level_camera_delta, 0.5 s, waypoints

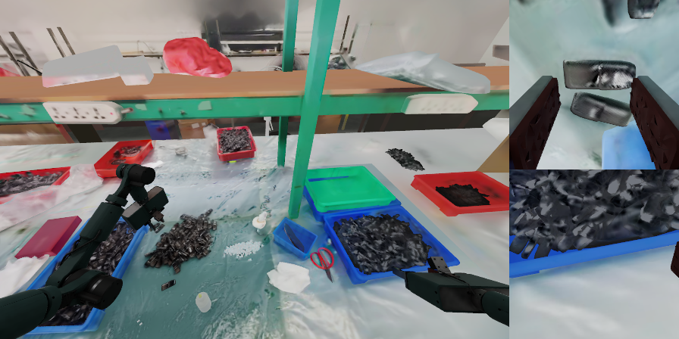R 427 508 203, 2 76 65, 100 0 -3, 86. L -411 610 435, 0 100 1, -41 1 -91, 34. Base. Camera 645, -1 61 79, 100 1 0

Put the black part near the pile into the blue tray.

R500500500 L501506496498499500502 B500500500
